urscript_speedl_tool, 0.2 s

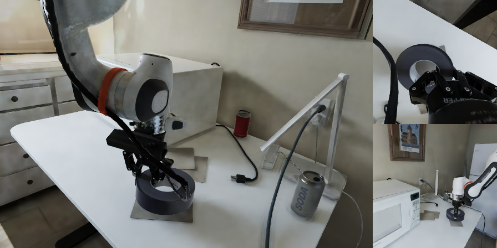R -81 417 546, -6 100 -2, -95 -5 32, 44. Camera 479, 3 39 92, 100 -7 0

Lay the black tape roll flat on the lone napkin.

speedl(in_tool([0.023, 0.006, 0.069, -0.02, -0.01, 0.07]), a=5)
rq_move(245)
